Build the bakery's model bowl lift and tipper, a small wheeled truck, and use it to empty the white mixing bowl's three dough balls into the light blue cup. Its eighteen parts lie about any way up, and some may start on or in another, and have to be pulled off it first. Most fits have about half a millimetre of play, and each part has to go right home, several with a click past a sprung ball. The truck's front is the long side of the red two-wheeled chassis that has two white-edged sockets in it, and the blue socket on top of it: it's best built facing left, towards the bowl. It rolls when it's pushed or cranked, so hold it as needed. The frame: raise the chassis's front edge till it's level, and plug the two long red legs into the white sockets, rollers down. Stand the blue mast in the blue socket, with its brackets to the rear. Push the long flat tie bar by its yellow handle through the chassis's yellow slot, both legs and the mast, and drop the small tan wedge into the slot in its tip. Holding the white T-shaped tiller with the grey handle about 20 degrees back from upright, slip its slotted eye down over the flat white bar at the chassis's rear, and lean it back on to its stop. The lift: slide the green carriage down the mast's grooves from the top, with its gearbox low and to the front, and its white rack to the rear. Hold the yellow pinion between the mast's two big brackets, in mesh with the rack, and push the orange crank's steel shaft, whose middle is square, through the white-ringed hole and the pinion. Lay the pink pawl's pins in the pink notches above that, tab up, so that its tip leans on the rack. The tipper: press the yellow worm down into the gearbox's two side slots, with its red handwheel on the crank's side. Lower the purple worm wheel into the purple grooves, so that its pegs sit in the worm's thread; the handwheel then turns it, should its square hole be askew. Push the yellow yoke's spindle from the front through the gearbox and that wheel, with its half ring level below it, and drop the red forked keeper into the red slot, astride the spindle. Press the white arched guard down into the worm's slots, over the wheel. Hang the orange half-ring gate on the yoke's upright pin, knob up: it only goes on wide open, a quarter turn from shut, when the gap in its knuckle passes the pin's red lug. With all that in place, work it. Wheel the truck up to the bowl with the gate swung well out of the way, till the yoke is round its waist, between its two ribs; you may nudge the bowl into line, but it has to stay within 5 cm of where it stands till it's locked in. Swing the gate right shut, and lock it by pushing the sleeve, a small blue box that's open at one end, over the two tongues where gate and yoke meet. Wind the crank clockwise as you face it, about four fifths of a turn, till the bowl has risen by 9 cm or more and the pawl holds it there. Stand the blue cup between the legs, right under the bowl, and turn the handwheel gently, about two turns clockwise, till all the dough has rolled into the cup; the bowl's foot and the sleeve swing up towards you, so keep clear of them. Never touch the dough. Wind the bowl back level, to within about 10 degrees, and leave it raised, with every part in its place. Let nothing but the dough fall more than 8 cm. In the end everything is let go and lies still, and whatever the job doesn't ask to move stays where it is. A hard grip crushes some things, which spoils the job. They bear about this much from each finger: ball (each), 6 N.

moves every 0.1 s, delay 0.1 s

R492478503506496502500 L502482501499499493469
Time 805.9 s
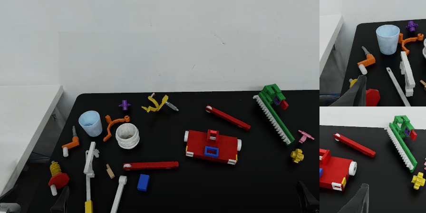C548 R581612288509537592599493493101 L432609288500530595600506498100

R484456506512493505500 L505464501499497486469
R479436506517490506460 L503455504494495484483
R478426505519490506460 L501456507490494486500
R481433502517491505460 L495471508486493492500
R485441501515493503470 L491485507486494497500
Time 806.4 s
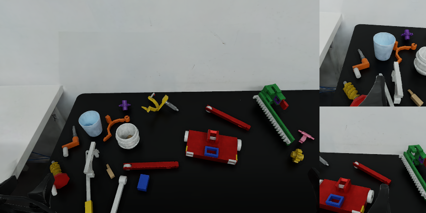C548 R575594289497522597600500503061 L433595289499536593600493503070

R488448500513494503483 L490493507486495501500
R492463500509497502495 L493497505490497501500
R494463499509497501500 L490495506490497502500
R494459499510497501500 L487492507489496503500
R494452499511497501500 L484490509487495504500
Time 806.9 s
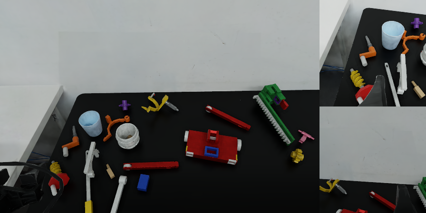C548 R570577288489508599599502511038 L430592292494551586599493511070

R496462499509498501500 L488492507490497504500
R496462498509498500500 L493496504494498502500
R496460498509499499500 L497498501
R496453498510499499500
R498463499508499500500 L499499501
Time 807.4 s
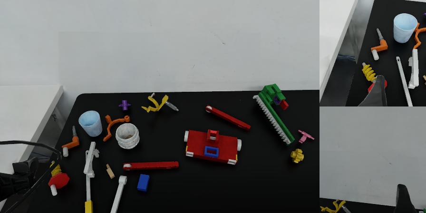C548 R568562287484496599599500516038 L426590294489558581599498514070

R499464500508500499500 L499499502
R500461501508501498500 L500499502
R500453500509501497500
R501463500507501498500
R503464503506502496500
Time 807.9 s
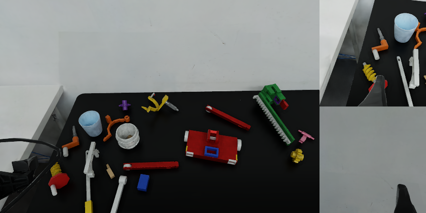C548 R566546286482485597598497517038 L426589294489559580599498515070

R504462507506503494500
R504455509508504493500
R504466506506503494500
R505468512504505492500
R507467519503505491500
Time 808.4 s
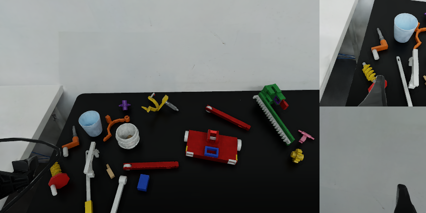C548 R567532288484479596598488514038 L426589294489559580599498515070

R508462525503507488500
R508473518503506490500
R509479523500506489500
R510483531498508487500
R508487526498507490500
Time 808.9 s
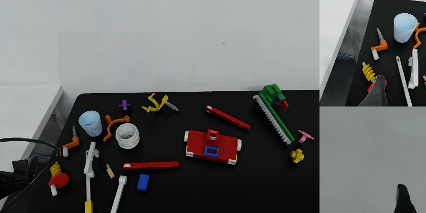C548 R569522296488479597597477507038 L426589294489559580599498515070

R506494515499504494500
R503498505500502497500
R503497502
R502497502
R502498503
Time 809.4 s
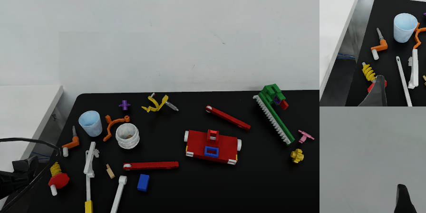C548 R571520301491482598595470503038 L426589294489559580599498515070

R501498502
R501499501
hold
hold
hold
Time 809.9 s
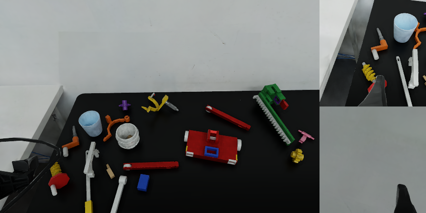C548 R571520301491482598595469503038 L426589294489559580599498515070

hold
R505501514497502496500
R511502529494503492500
R514504539492504488500
R508505528494501491500
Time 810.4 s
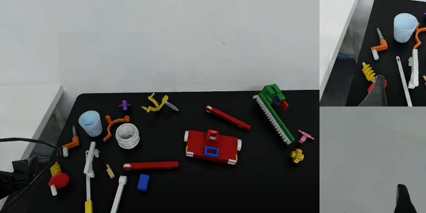C548 R574519307495485599594465499038 L426589294489559580599498515070

R506509526494500492500
R507512529493500492500
R511516535491501491500
R507513526493500493500
R507515524492500494500
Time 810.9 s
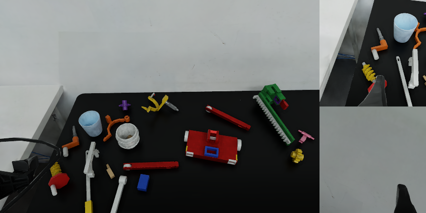C548 R579523321497496600589453501038 L426589294489559580599498515070

R508519527491500493500
R511522531490500492500
R508519523492499493500
R507522522492499494500
R507525523491498494500
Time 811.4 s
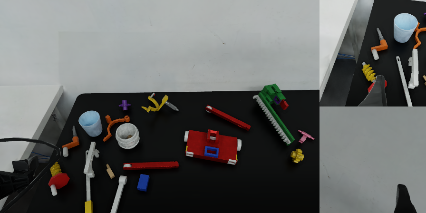C548 R585532332498508600585447506038 L426589294489559580599498515070

R509528527490498494500
R506522519492498495500
R505524518492498496500
R505527519491497495500
R507532523489497495500
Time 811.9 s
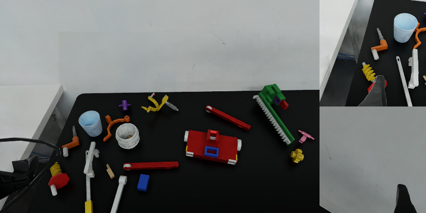C548 R588541342498520598582444513038 L426589294489559580599498515070

R505526517491497496500
R504527515491497496500
R504530515491497497500
R505536519489496496500
R503528513492497497500
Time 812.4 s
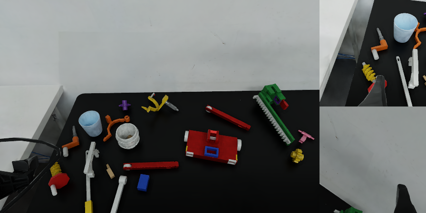C548 R592554350496532595579443522038 L426589294489559580599498515070

R501529512492496498500
R501531512491496498500
R501538514489495498500
R500529510492496499500
R499530508491496499500
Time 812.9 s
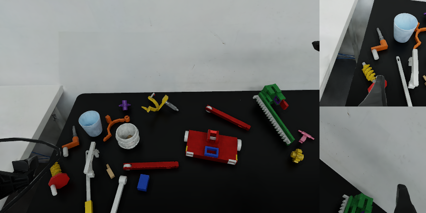C548 R594568356494544589577445533038 L426589294489559580599498515070

R499533509491495499500
R498539510489494499500
R498530507492495499500
R496531505492495500500
R495533505491495500500
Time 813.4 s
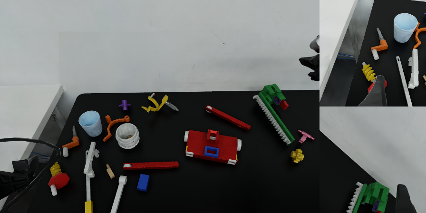C548 R595581360490555583575450543038 L426589294489559580599498515070

R494540506489494501500
R494530504492495501500
R491531502492494501500
R490533502491493501500
R488540502490493502500
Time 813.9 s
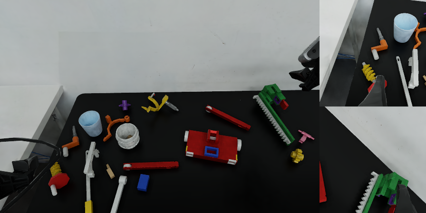C548 R595595363485564576574456551038 L426589294489559580599498515070

R489530501492494502500
R487530499492494502500
R484532498491493502500
R483539498490492503500
R485529497492493502500
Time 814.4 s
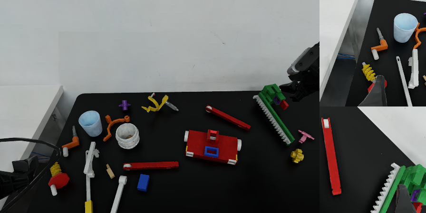C548 R593610364480572567572465560038 L426589294489559580599498515070

R484530495492493502500
R482531495492493503500
R480538494490492504500
R483528494492493503500
R481527493492493504500
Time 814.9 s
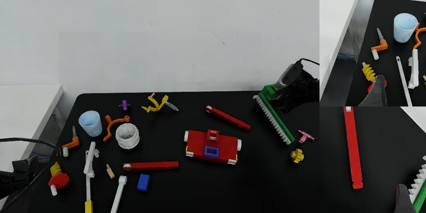C548 R589624363473578556569476568038 L426589294489559580599498515070

R479529492492493504500
R477533490491492505500
R480527491492493504500
R481521491493494504500
R483516492495495504500
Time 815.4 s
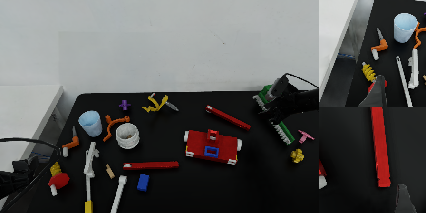C548 R584637360466582545566487574038 L426589294489559580599498515070

R483515492495496504500
R484513492495496504500
R485511493496496504500
R486508493496496503500
R487506494497497503500
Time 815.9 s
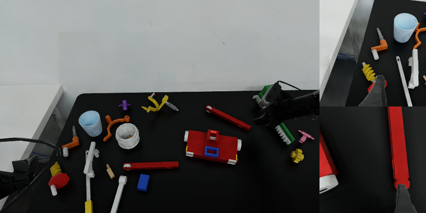C548 R580644358462584539564493577038 L426589294489559580599498515070

R488505495497497503500
R488505495497497503500
R488505495497497503500
R489502495498497503500
R490500496499497502500
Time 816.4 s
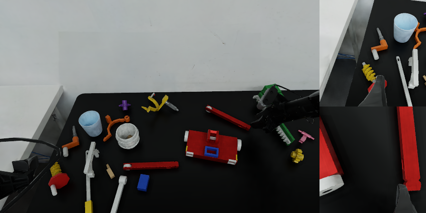C548 R579647357460584536563496578038 L426589294489559580599498515070

R491498497499497502500
R491497497
R492497497
R492497496
R493498497
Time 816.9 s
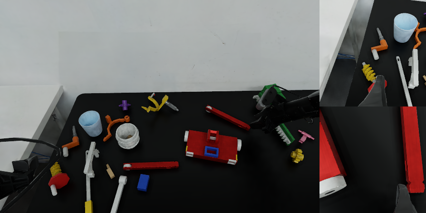C548 R578647357459584535562497578038 L426589294489559580599498515070

R496498498
R498498499
hold
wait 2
R497507507
R495513513500498499500
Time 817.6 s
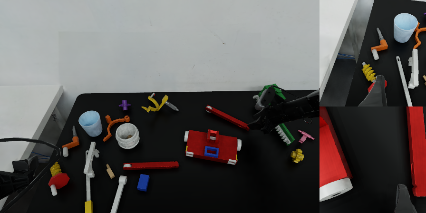C548 R576647357458584534561498579038 L426589294489559580599498515070

R494517516
R495518514
R496517509
R496516507
R497514506
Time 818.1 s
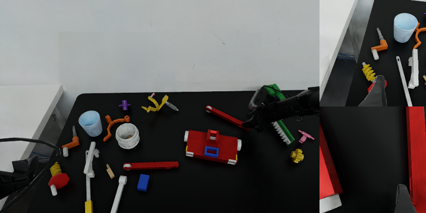C548 R573651361457584533558498581038 L426589294489559580599498515070

R499513506
R499512506
R501509506
R500509506
R500509507
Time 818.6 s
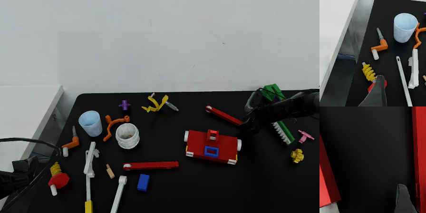C548 R571655362457584532558499581038 L426589294489559580599498515070

R500508506
R501507505
R502505504
R503504504
R503504503
R503504503
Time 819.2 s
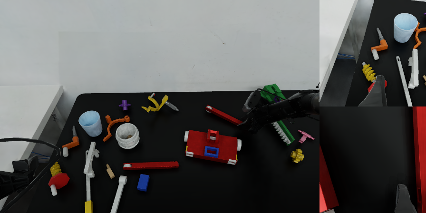C548 R571656363457584532559499581038 L426589294489559580599498515070

R502503503
R501502502
hold
hold
hold
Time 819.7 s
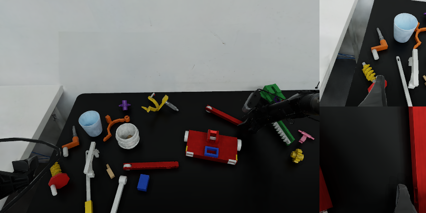C548 R571657363458584533560498580038 L426589294489559580599498515070

hold
R500500500499499500462
R500500500499499500462
R500500499499499500477
R500500498499500500483
R500500498499500500483
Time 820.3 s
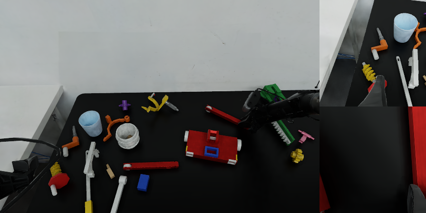C548 R571657364458584533559498581018 L426589294489559580599498515070

R500500498499500500483
R500492498
R500483498
R500475498
R499469499
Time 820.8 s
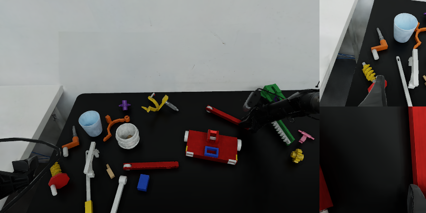C548 R572656363458585532559499580018 L426589294489559580599498515070

R498472501
R498477504
R498483504503500501490
R498485505503500501490
R498484505503500501490
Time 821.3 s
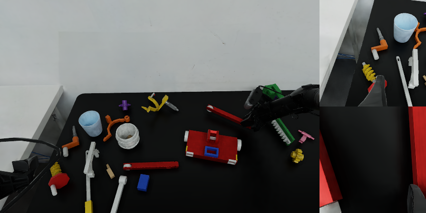C548 R572653362459586530559500581018 L426589294489559580599498515070

R498484505503500501490
R498487505503500501490
R499491504
R499495503
R499497503
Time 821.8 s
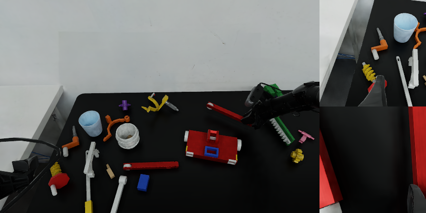C548 R572650362458585531558499581018 L426589294489559580599498515070

R499498502
R500499502
hold
hold
hold
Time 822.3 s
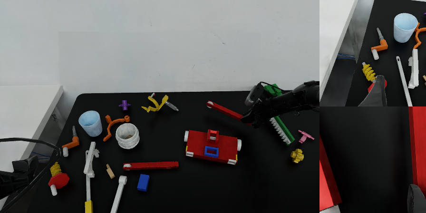C548 R571649363458585532559499581018 L426589294489559580599498515070

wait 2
R485484500503495498490
R470467500506490497490
R457455497508485495490
R452451494509483495490
R454452490508484495490
R456454489508485495490
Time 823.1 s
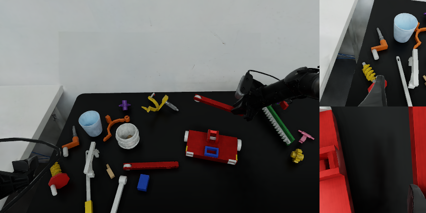C548 R558634363456583533544488589018 L426589294489559580599498515070

R458454486509486494490
R459454485510486494490
R460454482510487495490
R461454480510487495490
R463454477510487495490
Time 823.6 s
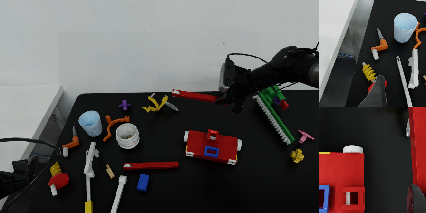C548 R539615357453582534523474594018 L426589294489559580599498515070

R464454476510488496490
R477469484507493497490
R491484495505498498490
R501496503
R505501506501503499490
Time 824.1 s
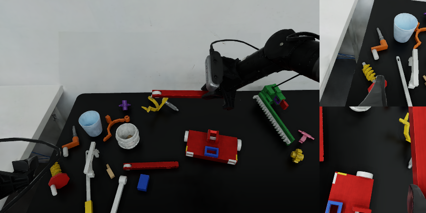C548 R527601348451580534506465593018 L426589294489559580599498515070

R505501506
R504500506501503500490
R504500506
R503500505
R502500505
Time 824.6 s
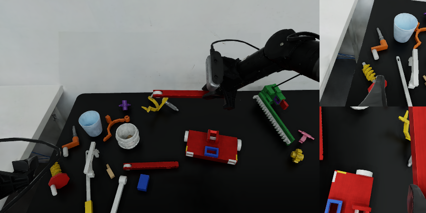C548 R528601349451580534507465593018 L426589294489559580599498515070

R501500503
hold
hold
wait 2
L508491507499507502500
L516482515498514504500
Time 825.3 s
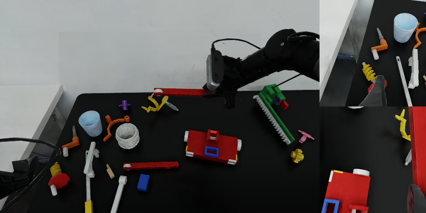C548 R528601350452580536508464593018 L426589294489559580599498514070

L523476521498520506468
L527475523498523506468
L529478523498523506481
L530479523498523506500
L531481523498523506500
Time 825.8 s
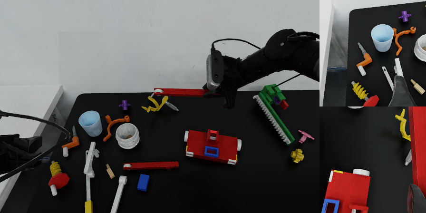C548 R528601350452580535508464593018 L435580302506561579599507488038

L531482524499523505500
L533484524499524505500
L534485524500524505500
L535487524500524504500
L535488524501524504500
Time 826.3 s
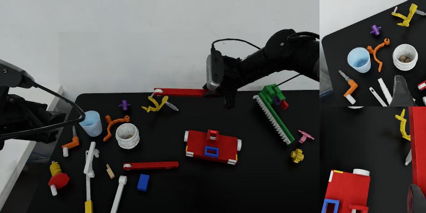C548 R528601350452580535508464593018 L447573312525564573589514457038

L536490525501524504500
L537492525502524504500
L538494524502523503500
L539495524502523502500
L528497515501516501500
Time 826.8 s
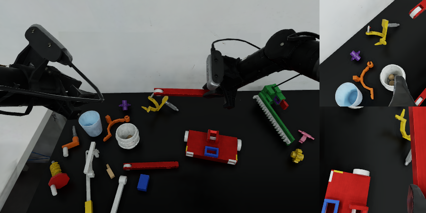C548 R528601350452580535508464593018 L460571323543565562570520431038

L528499514502516501500
L532500516502518501500
L527500513502515501500
L529503514502516500500
L532504515503518500500
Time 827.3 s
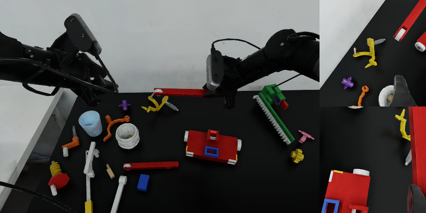C548 R528601350452580535508464593018 L471572330554565553552524418038

L528503513503515500500
L531505513503516499500
L534507514502517499500
L531506512502516499500
L532510511503516499500
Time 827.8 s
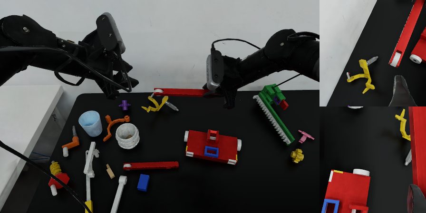C548 R528601350452580535508464593018 L482575337564564542533527409038

L534512512503517498500
L532511511503515498500
L533514510503516498500
L534515509503516497500
L534515508503516497500
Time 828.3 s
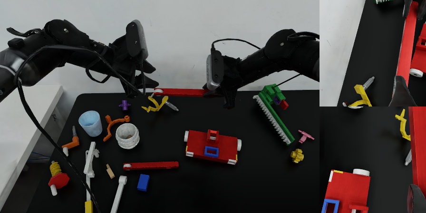C548 R528601350452580535508464593018 L494582343572563530514530406038

L524510504502511498500
L520508501502509498500
L517506501502508497500
L517506501502508497500
L516506501501507497500
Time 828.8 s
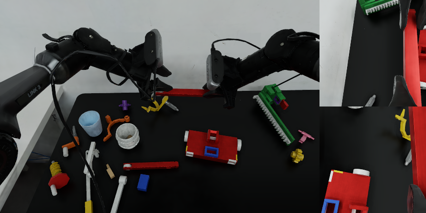C548 R528601350452580535508464593018 L502589347576561523501533406038

L514504499501506498500
L512502498501505498500
L511501498501505498500
L510500498500504497500
L510500498500504497500
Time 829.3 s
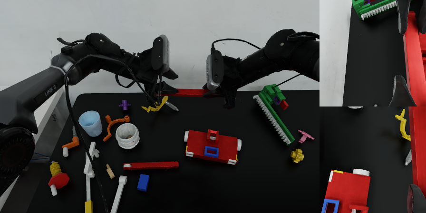C548 R528601350452580535508464593018 L506593348578560519496535406038

L509500498500504498500
L507498497500504498500
L505497496500503498500
L503496496
L503495496
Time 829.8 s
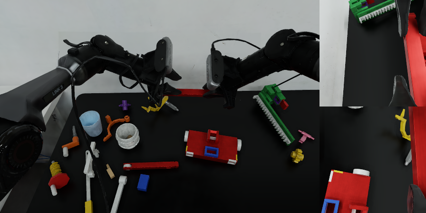C548 R528601350452580535508464593018 L508594349579559517493535407038

L503496496
L502496496
L502496497
L501497497
L500498498
